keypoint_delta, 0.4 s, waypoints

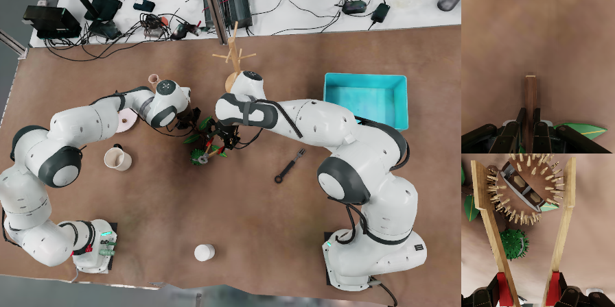R -213 1096 353, -48 78 -41, 80 18 -58, 67. L -351 1228 506, 1 100 0, 77 -1 64, 14. Camera 1247, -13 95 28, 99 14 0

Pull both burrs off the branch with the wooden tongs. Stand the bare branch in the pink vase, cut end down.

R472516481600546475541508526 L502500498487501492508500509
